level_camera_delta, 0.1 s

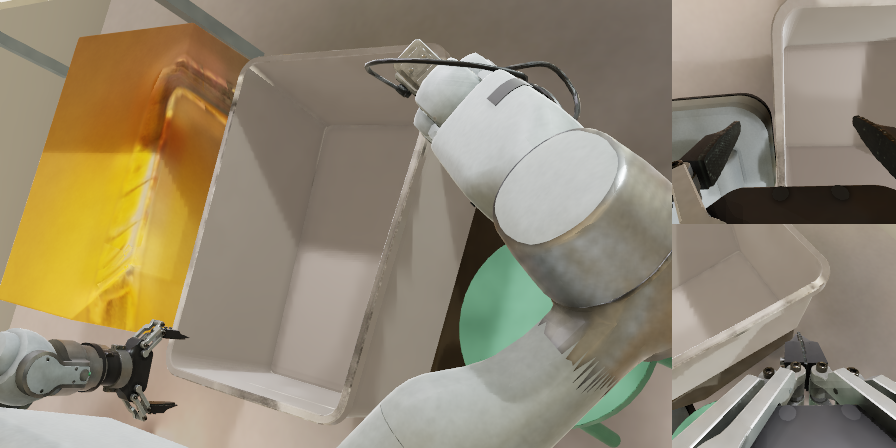R -400 859 510, -38 79 48, 78 0 63, 0. L -886 856 179, 2 100 9, 26 -9 96, 100. Camera 710, -54 78 33, 82 57 0

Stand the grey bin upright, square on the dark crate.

done
